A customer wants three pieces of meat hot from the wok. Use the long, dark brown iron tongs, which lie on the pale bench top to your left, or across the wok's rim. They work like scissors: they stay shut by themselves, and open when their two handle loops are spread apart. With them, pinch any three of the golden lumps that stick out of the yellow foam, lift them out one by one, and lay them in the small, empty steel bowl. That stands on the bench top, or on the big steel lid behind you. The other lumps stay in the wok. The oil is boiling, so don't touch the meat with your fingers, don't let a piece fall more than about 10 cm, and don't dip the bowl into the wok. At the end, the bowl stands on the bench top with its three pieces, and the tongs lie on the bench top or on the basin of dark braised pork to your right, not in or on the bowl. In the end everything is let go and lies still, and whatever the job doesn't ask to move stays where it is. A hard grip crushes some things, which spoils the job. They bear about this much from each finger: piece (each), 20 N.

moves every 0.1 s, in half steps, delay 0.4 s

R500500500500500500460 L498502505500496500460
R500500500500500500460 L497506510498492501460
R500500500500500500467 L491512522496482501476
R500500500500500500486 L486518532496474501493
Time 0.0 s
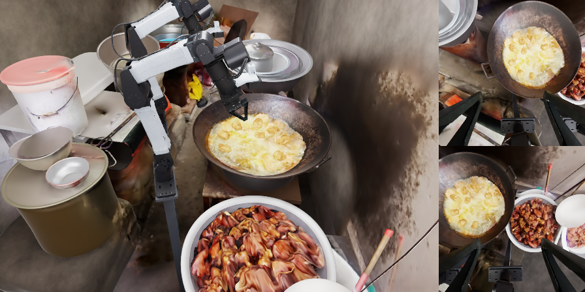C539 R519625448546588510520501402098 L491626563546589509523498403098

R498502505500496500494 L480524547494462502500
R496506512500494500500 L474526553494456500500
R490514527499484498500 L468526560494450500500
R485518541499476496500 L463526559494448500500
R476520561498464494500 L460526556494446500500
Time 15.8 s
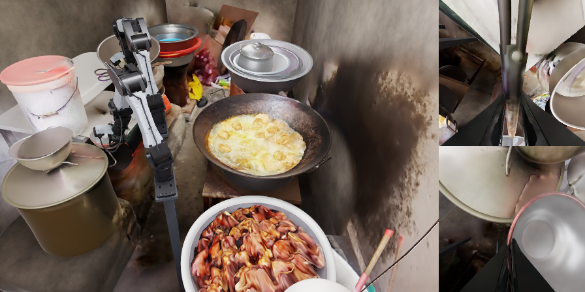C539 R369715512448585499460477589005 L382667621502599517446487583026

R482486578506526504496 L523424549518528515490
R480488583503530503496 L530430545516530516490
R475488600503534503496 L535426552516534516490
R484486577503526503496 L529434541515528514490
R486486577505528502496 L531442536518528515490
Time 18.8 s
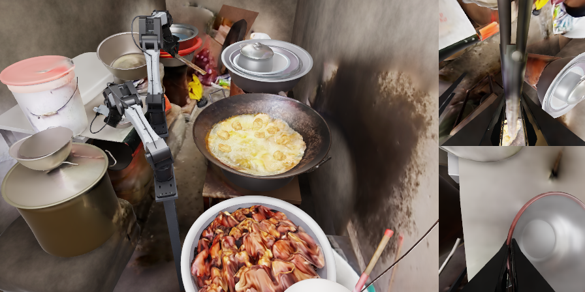C539 R352726572461585536530475592005 L438657647518591536563461567026

R508512512 L539430495525522498490
R508510512 L537430496525522498490
R508510512 L537430496527520497490
R509510514 L539430495526520495490
R509510514 L534430495524518496490
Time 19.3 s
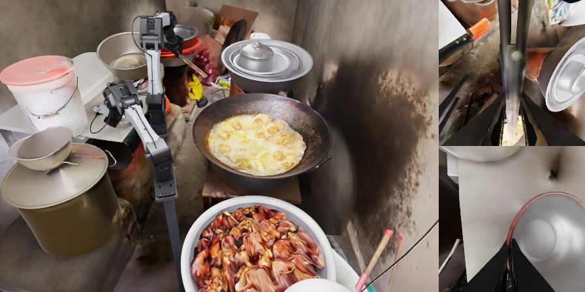C539 R352727572461585536531475592005 L443657646521590537571460558026

R508510512 L526428495522514497490
R510512511 L522428497522512497490
R510510511 L520428497522510497490
R510510511 L518428498521510495490
R510510509 L518428498521510495490
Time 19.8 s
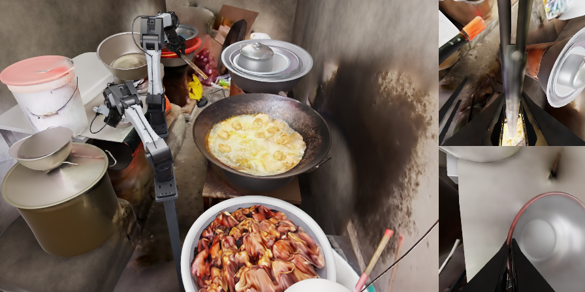C539 R352727572461585536531475592005 L447658646524590537575459552026

R510510509 L517434500520508495490
R510510509 L513450502516506497490
R510512509 L508470506510502499490
R510510509 L503484508506500500490
R510510509 L499490509
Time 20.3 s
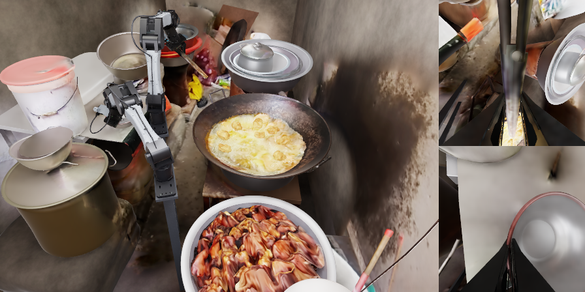C539 R352727572461584536531475592005 L448654645525588540576456548026

R510510509 L498490507
R510510509 L498494505
R510510509
R510510509
R510510509
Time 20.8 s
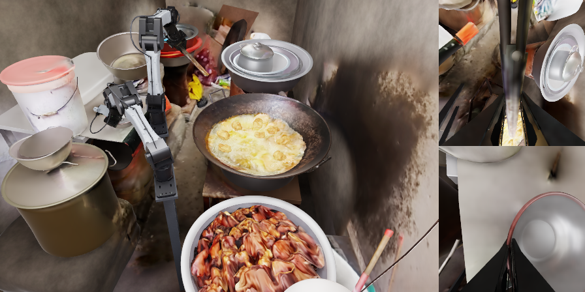C539 R352727572461584536531475592005 L450649645527586544576453544026

R510510509
R510510509
R510510509503502497540 L504502501500504500490
R507508508503502497540 L512502498503508501490
R508502504501502497531 L530504494504518501490
R497482503502500499507 L547506488507526502490
R496460499 L566510477507538502490
R497446497 L578516469507546502490
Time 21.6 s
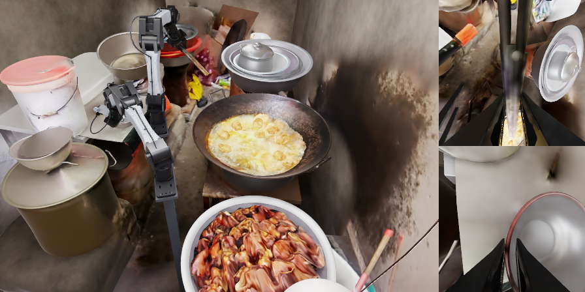C539 R353728573461584537531474591031 L450648646527585545577453543026

R506422487 L583522459507552502490
R516398480506498504500 L584526454507554502490
R522368478509498508500 L577524453507550502490
R521350482515498512500 L569522453506548500490
R519362483515498512500 L555520458504540501490
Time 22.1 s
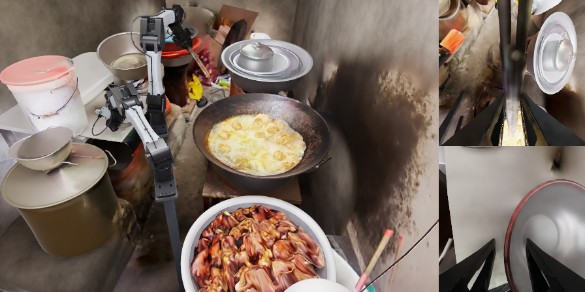C539 R355731572464586537532475591049 L461647646535582546584451524026

R523378473515498512500 L552520459504538501490
R529390461512498511500 L551520457504536499490
R532392453512498511500 L552520455502538499490
R521404468511498509500 L537520460500530500490
R519400468512498511500 L538520462500530500490
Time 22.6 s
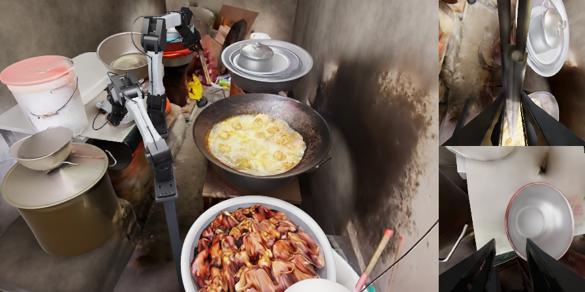C539 R361718567463585539534473590050 L474648641545579542587451497026

R525400462513498513500 L541522459502530499490
R534396452513498513500 L548522456501534497490
R522406465510498511500 L538524457499530498490
R519404464513498513500 L536522458499530498490
R522408454511498513500 L538524455499532498490
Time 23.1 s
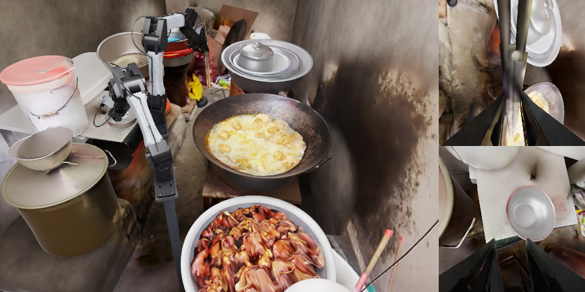C539 R367706561461581544536469588050 L483648637552577537585453478026

R534404444511498513500 L544524451501536497490
R522412459511498513500 L538524455499530498490
R522410459511498513500 L537526454499530498490
R524414452511498513500 L539526453499532498490
R533410442511498513500 L544528449499536498490
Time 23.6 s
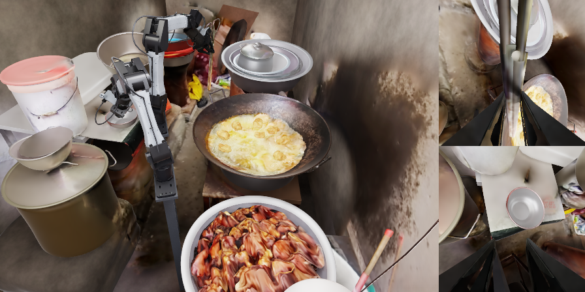C539 R375693553459577549539466586050 L491648632559575531579454460026

R522420454509498514500 L535526454497530499490
R522420452509498514500 L535528454497530497490
R527428444508498512500 L537530454499532498490
R535422435508498512500 L541534448499536498490
R525432449506498511500 L534536450496530499490
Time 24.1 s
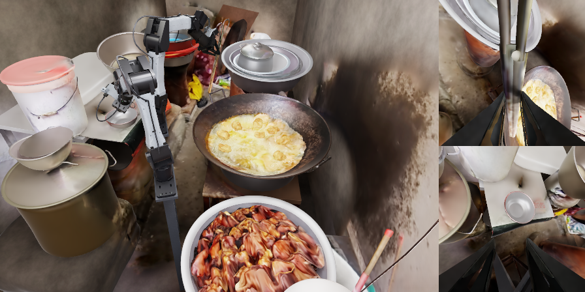C539 R381680546456572555541462583050 L499648626564573524571457444026

R525432449506498511500 L532538451496532499490
R529438442506498511500 L534540450496532499490
R536430433506498513500 L538542445496536499490
R525438445506498513500 L532542451493532498490
R524440445506498511500 L532544451493532498490
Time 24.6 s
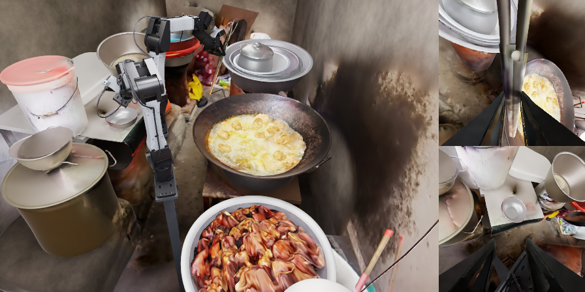C539 R387667540454566560544459580050 L506647621569571518559460430026

R528446440505498509500 L535548448494534500490
R536438433506500511500 L538550445494536500490
R524444447508498512500 L532550451492532501490
R531448454506502513500 L532548447492534501490
R543458452503506514500 L537544441496538499490
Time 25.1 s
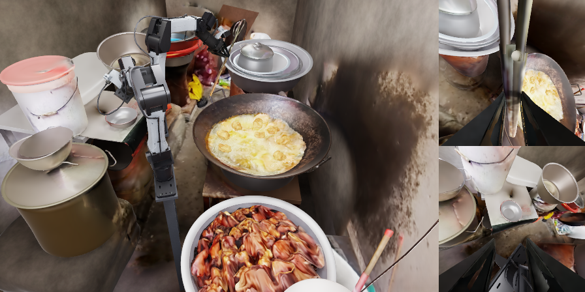C539 R393655532452561563547457577050 L512646614572568510546463419026

R544460451501506515500 L537542441496538499490
R552458459503512520500 L542540431495544498490
R560466467501516523500 L544536426497548497490
R550482472498514520500 L536532439497540497490
R551488476497516522500 L539522436498542494490
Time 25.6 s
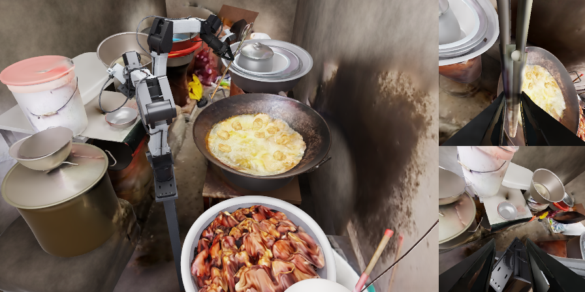C539 R402644525452555569553456572050 L519648607574568500530467410026

R561494479496522525500 L540516431499544492490
R550498481495518523500 L533516442497538492490
R551494476498520524500 L536518433497542492490
R559494475499522528500 L536520426497546492490
R547496476500518523500 L530520439497538492490
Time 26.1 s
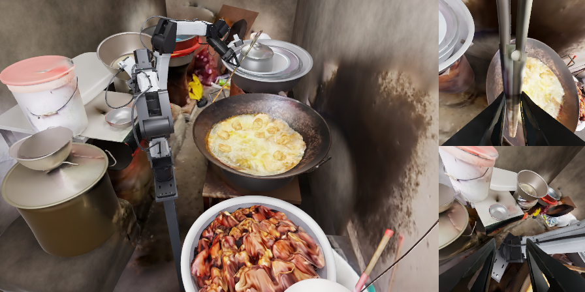C539 R415637523458547577568460562050 L526651596572568485508471404026

R546492474502520525500 L531520430497542492490
R554492473503522528500 L530518422497546492490
R542494475504518524500 L525518437496538493490
R542490473507520525500 L528518427495544491490
R549488470507524527500 L527518419495548491490
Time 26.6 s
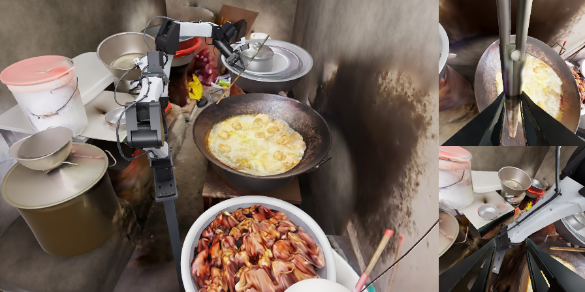C539 R429635523468543584582469547050 L532651586570567474486477404026

R538494474505518521500 L522518435494538494490
R538492481506520523500 L521518425495542491490
R548490486505524526500 L522516416495548491490
R563486493505532528500 L523518407496552489490
R566482503505534528500 L524520399495556487490
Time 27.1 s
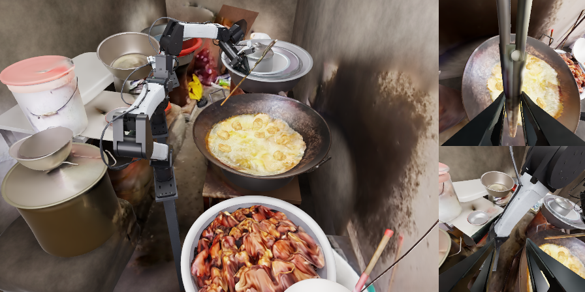C539 R444632520482535592594480526050 L537652573564566461461484409026

R541484503503522522500 L514518423492544490490
R547480507503524522500 L510516429490542491490
R556462510506530519500 L510514425491542492490
R549458508510528516500 L507514434491536492490
R557458506510530516500 L508516432489534493490
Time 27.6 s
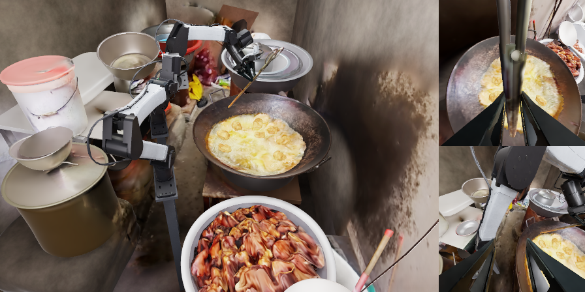C539 R457630520497532595600493505050 L541653558554566448437491423026

R566458503508532518500 L503516435488534496490
R560458503509530514500 L503516448487528498490
R561458500511530513500 L502516457487522498490
R566456496512532515500 L502516461485518499490
R561454494511530513500 L499514466484516501490
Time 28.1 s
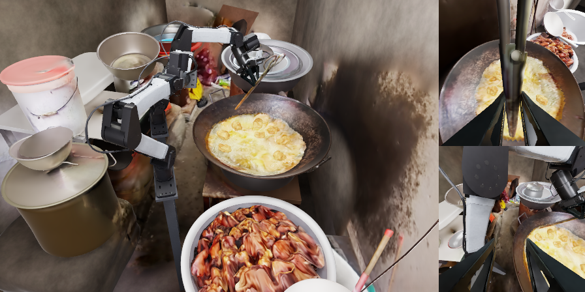C539 R470629524511534593599506486050 L543653548545566440422498438026

R563454491513530513500 L498514471484512503490
R568452487513532514500 L498516475482508504490
R563456487513530513500 L497516478483506506490
R564456484513530513500 L497516480483506506490
R568456481513530513500 L497516480483506506490
